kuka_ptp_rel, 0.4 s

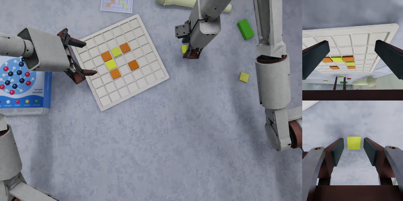R joints 140 -92 -110 -73 16 121 -67, 499 -164 15, 0 1 -100, 100 0 0, 39. L joints -98 -114 106 -112 -2 109 -127, 476 121 6, 15 -45 -88, 95 33 0, 78. Camera 286 -12 587, 11 -7 -99, -5 -100 6

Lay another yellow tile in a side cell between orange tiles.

R: PTP_REL {A1 -0.02, A2 0.03, A3 0.10, A4 -0.05, A5 -0.07, A6 -0.29, A7 -0.06}
R: GRIP(20.4)
